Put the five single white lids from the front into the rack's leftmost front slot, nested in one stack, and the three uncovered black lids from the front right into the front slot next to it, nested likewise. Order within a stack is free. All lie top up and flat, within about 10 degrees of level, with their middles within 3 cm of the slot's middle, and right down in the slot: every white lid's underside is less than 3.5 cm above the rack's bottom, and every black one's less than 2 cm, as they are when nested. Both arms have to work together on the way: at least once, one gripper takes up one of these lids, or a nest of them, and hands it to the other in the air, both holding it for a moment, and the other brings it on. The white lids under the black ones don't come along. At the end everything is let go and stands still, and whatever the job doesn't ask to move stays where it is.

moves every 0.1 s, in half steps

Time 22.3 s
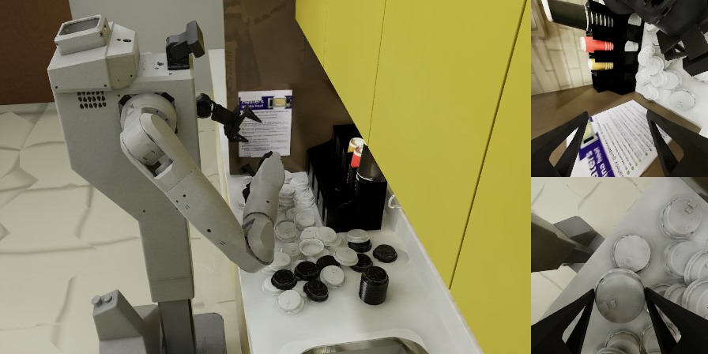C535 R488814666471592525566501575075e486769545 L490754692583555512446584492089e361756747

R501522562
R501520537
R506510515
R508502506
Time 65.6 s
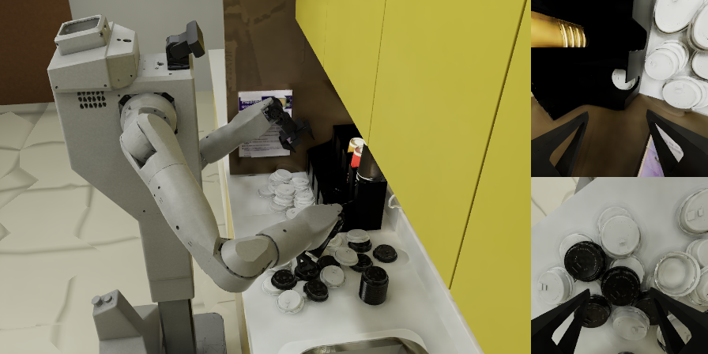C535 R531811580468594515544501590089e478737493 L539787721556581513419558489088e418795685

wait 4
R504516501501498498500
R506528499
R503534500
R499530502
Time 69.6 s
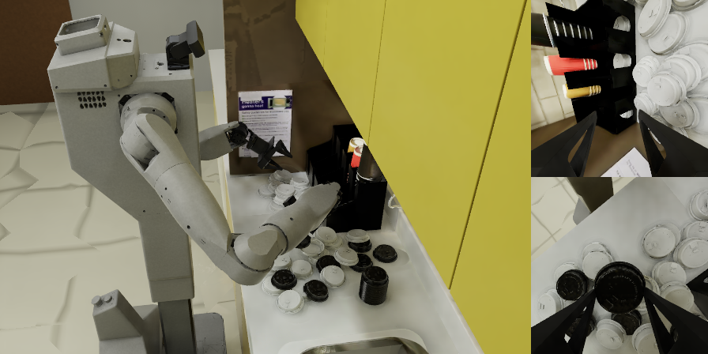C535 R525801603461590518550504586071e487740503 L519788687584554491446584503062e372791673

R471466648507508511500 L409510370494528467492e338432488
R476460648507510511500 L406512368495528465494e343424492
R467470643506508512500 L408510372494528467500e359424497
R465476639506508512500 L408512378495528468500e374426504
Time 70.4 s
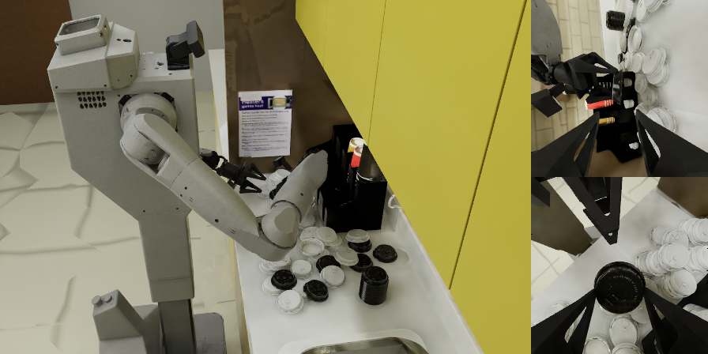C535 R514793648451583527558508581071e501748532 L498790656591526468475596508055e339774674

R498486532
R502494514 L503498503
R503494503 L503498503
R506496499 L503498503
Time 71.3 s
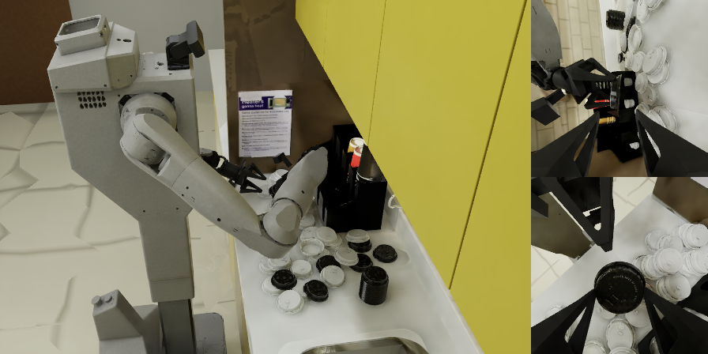C535 R514792651450582528558508581071e502748534 L498790656591526468475597508055e340774674

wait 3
L516502493500500500495
L530504488500500500495
L536504488500500500492
L522500489499500502492
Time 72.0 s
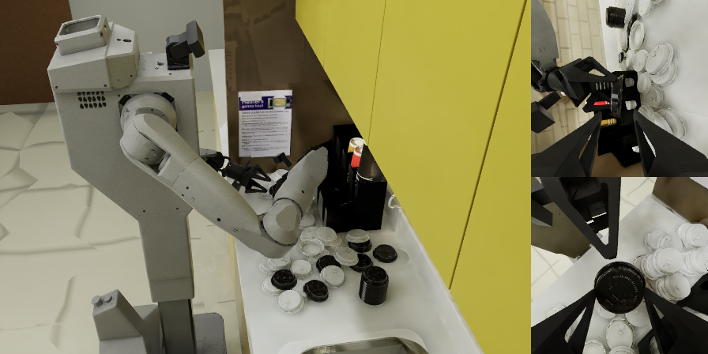C535 R514792651450582528558508581071e502748534 L503790655591526468476597509048e344777674

L515502491499500502493
L515504491
L516506490
L518502491
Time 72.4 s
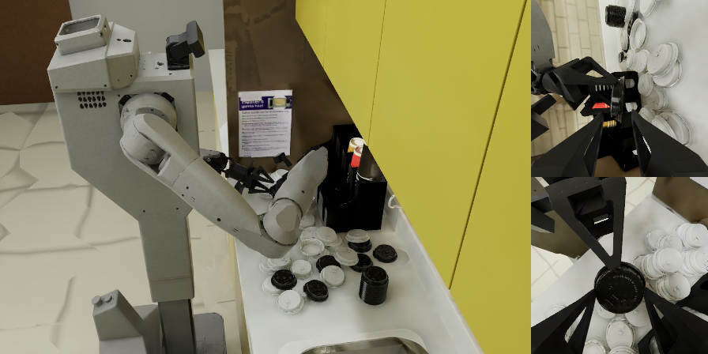C535 R514792651450582528558508581071e502748534 L506790654591526468475597509042e347779673

L515502491
L513504490
L512504492
L508502493500500500495
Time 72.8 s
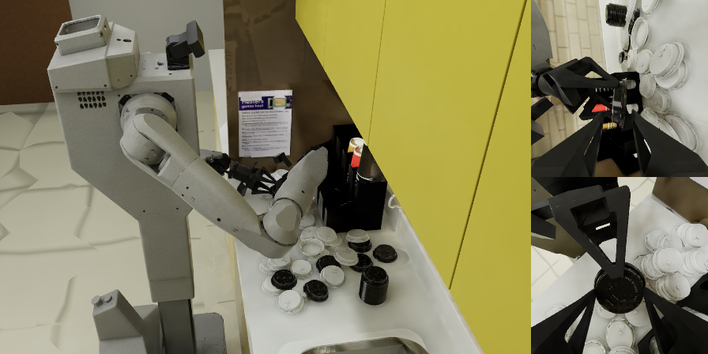C535 R514792651450582528558508581071e502748534 L509791654591526468476597509041e350781672

L504502495500500500495
L499502494499500502492
L499502494499500502492
L499502494499500502492e499500507
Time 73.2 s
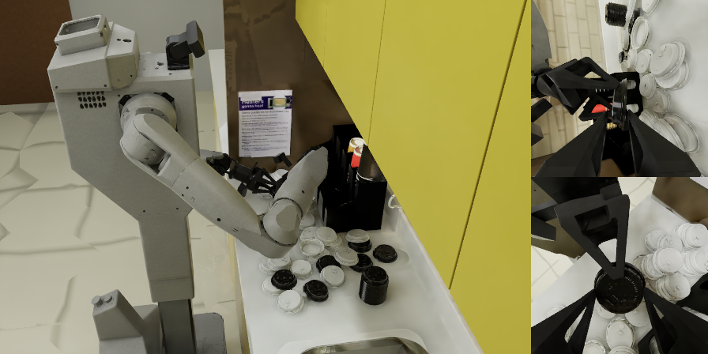C535 R514792651450582528558508581071e502748534 L509791653591526468475597509031e350781672

L500502497500500500492e498500509
L498502499500500500492
L499502502500500500492
L500500500500500500492
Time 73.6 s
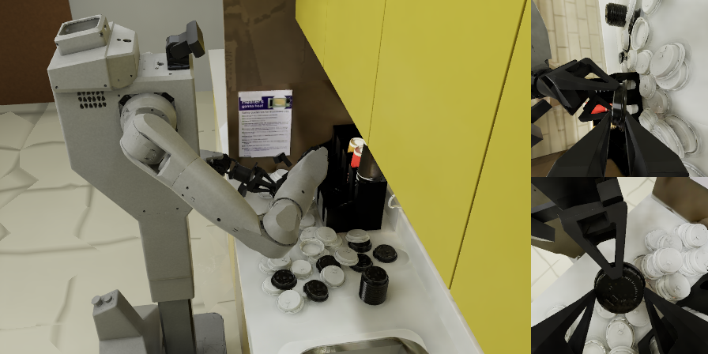C535 R514792651450582528558508581071e502748534 L509791653591526469475596508020e350781672

L500500500500500500492
L500500500500500500492
L500500500500500500495
L499500502500500500495
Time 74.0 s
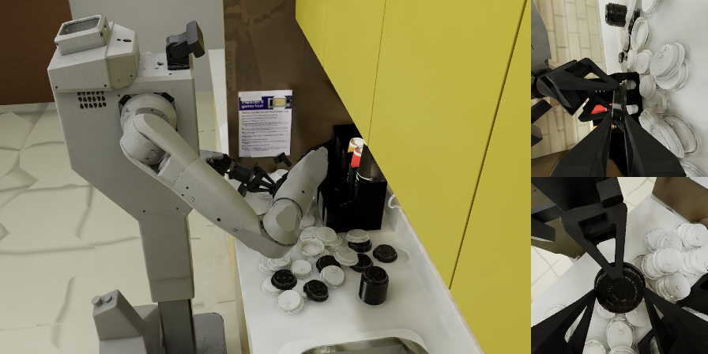C535 R514792651450582528559508581071e502748534 L509791653591526469475596509017e350781672

L500500500500500500506
hold
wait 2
R500500500500500500519
R500500500500500500519
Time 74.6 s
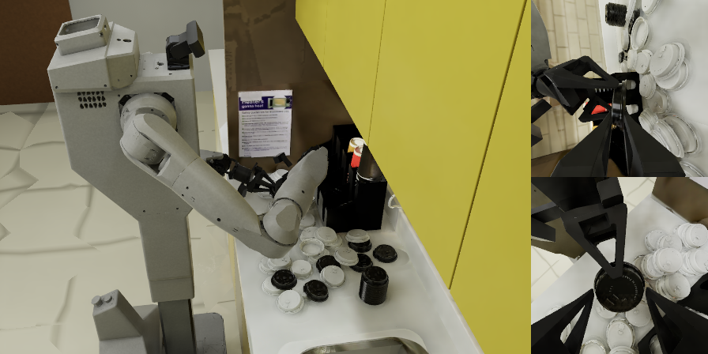C535 R514792651450582528559508581083e502748534 L509791653591526469475596509016e350781672

R500500500500500500512
hold
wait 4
R512482494
R523464488
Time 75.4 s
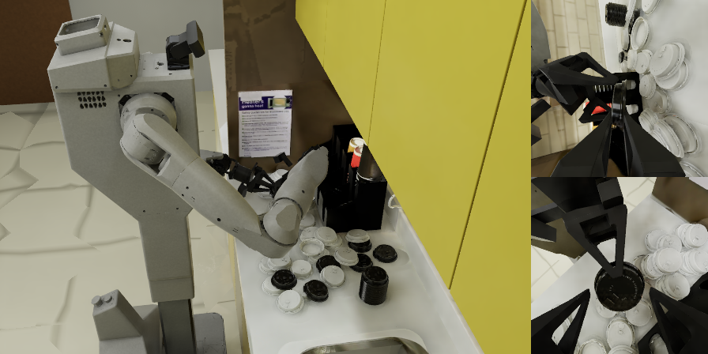C535 R514791650450582528558509581089e503747534 L509791653591526469475596509016e350781672

R530452478
R535450472e520452475
R520478444498500496500e506454448 L482508516502496504500
R510500421498500490500 L465516531501492508500
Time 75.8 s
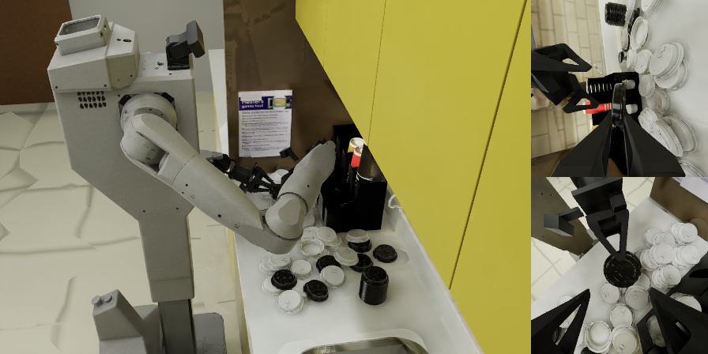C535 R519783644452583528559507581089e504739528 L507792654591527470474596508016e349780672

R501520388498500490500 L444528547503488513500
R490542366495498491500 L432536559503486515500
R484550357495498491500 L430536559505486517500
R485550352495498491500e431468385 L430536559505486517500
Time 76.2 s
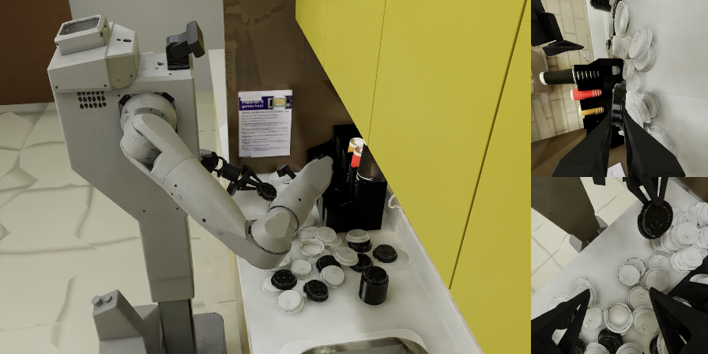C535 R519788624457586526558504581089e497736511 L497797664591536478465593508016e339773672

R485546352495498491500e424464390 L432532556503488515500
R486546348495498491500e417462392 L434534557503486515500e447452509
R484546344496500489500e409462396 L446536549504488514500
R481550341496500489500e402460401 L459540539503492513500
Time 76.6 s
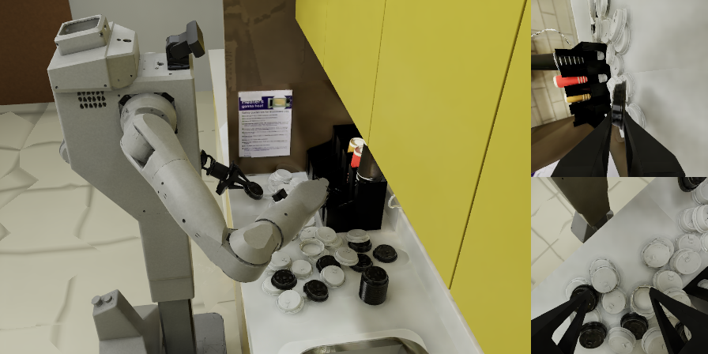C535 R517796597464590524557501582089e482729492 L484805675588546488455589506016e329765673

R478548346495498491500e404460412 L479544529501496506500
R478546352493498492500e408460423 L494550523
R483548384495500493500e430472446 L499548514
R489550422 L502536510
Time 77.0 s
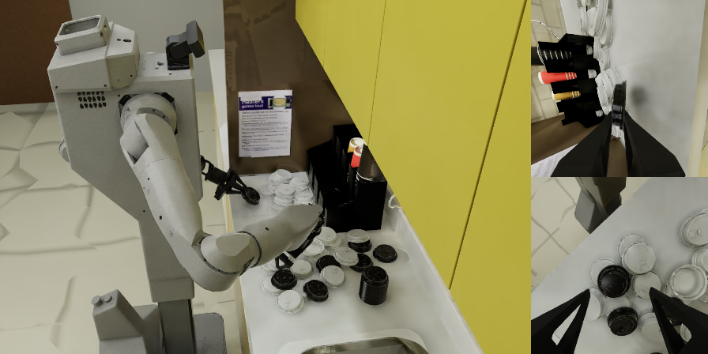C535 R515804572469593521557500582089e468723480 L482814679587548489452588505016e329764674

R491544470 L503524505
R491540498 L503520503
R493524505 L500512503
R495510506 L500506503
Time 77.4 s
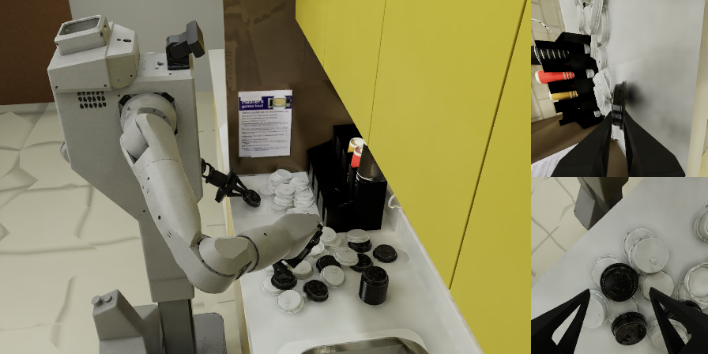C535 R514810570469593521557500582089e466724479 L483817680588547489453588505016e330765674

hold
hold
hold
hold
L500500500500500500540
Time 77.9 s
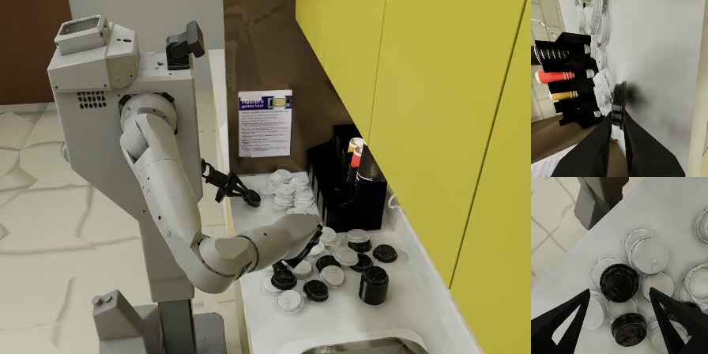C535 R514810571469592521556500583089e466724479 L483817680588547489453588505016e330765674

L500500500500500500540
L500500500500500500533
L500500500500500500513
L500500500500500500505
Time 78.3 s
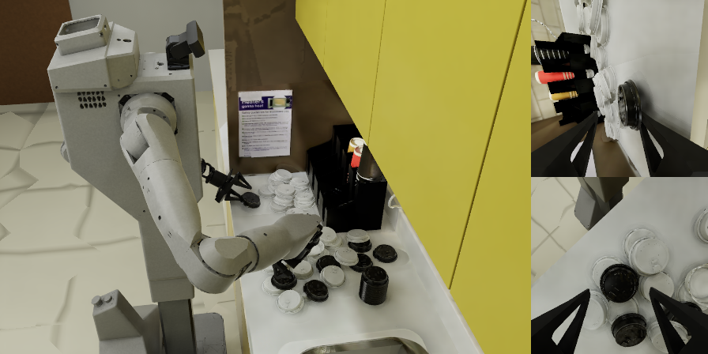C535 R514810571469592521556500583089e466724479 L483817680588547489453588505060e329765674

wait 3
L485494503
L469490503
L457490506
L455488505
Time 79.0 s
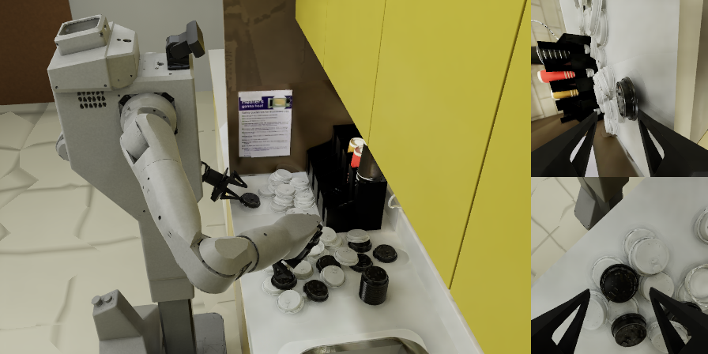C535 R514810571469592521556500583089e466724479 L477816681588547489453588505060e326761674

L469454503
L483416502
L503388503500498497529
L511386506500496500529
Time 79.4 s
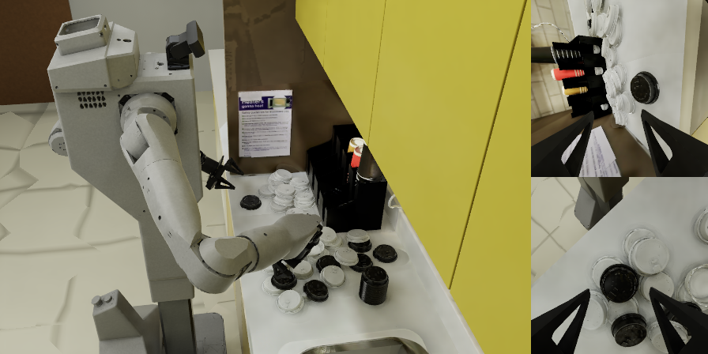C535 R514810571469592521556500583089e466724479 L475800681587548489452588505079e322756674

L520392513500490503517e512512463
L529390521500484503500e528530453
L538390523499480502500
L542388524498482499500
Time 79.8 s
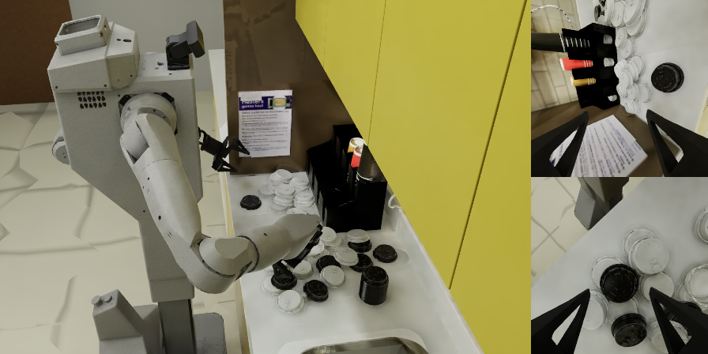C535 R514810571469592521556500583089e466724479 L480781685585553498447585501088e327762668

L542386524498484499500
L541386525500482500500
L544382525500482500500
L544380525500482500500e650604531
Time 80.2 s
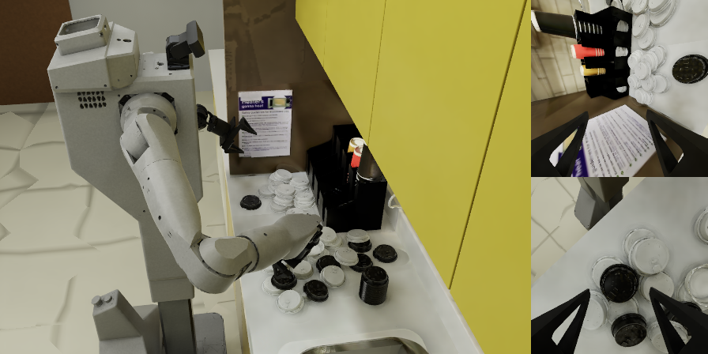C535 R514810571469592521556500583089e466724479 L486764690583556507445583495088e342775667

L532410518501486498500e615576533
L522436510500492497500e580550525
L513460503e543526517
L504486501
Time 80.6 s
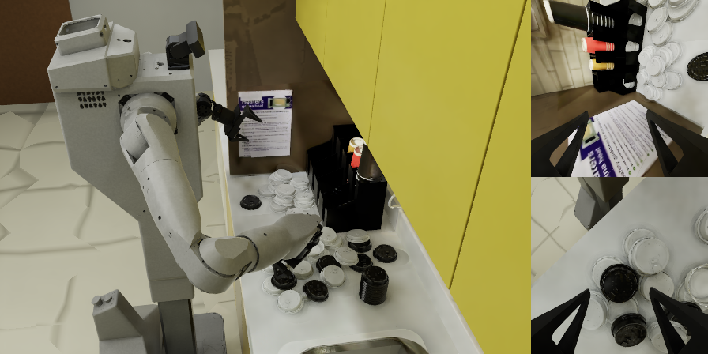C535 R514810571469592521556500583089e466724479 L490754692583554511446584493088e355784671

hold
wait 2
R501518498
R501534498
R498538499
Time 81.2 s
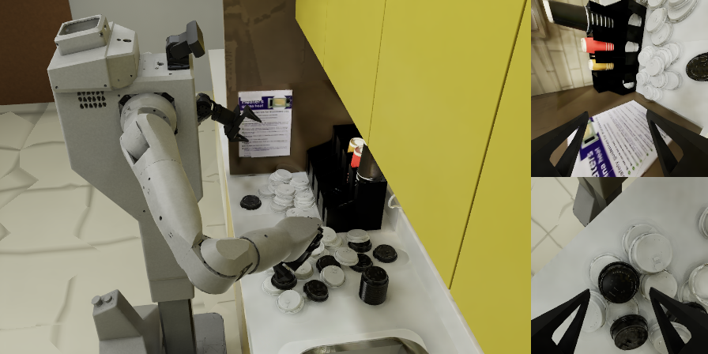C535 R515814570469593521556500583089e467725480 L490754691583555511446584493088e355784671

R494532501
R500518500
R503514500
R503514500
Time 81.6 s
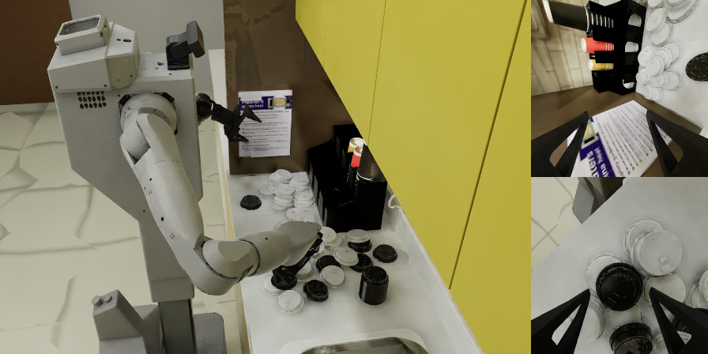C535 R514818570469593521556500583089e467727481 L490754691583555511446584493088e355784671

R499518502
R497518500
R499516502
R500514500
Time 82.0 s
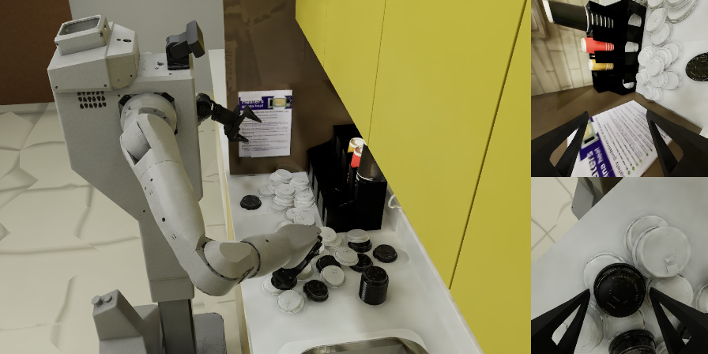C535 R514821570469593521556500583089e467728481 L490754691583555511446584493088e355784671

R500508500500498500495
R499502502500498500495
R500500500500500500492
R500500500500500500492
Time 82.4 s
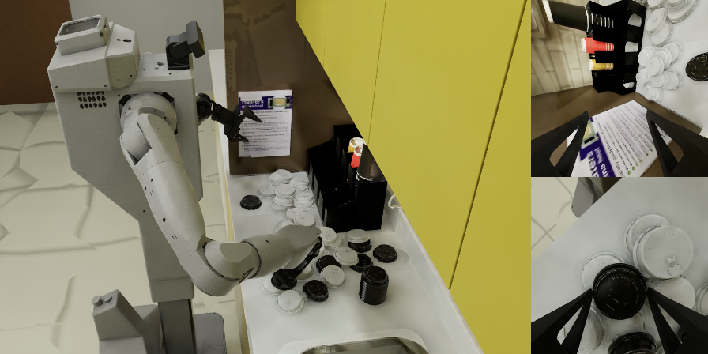C535 R514821570468592521556500583082e468729482 L490754691583555511446584493088e355784671

R500500500500500500492
R500500500500500500492
R500500500500500500495
R500500500500500500495
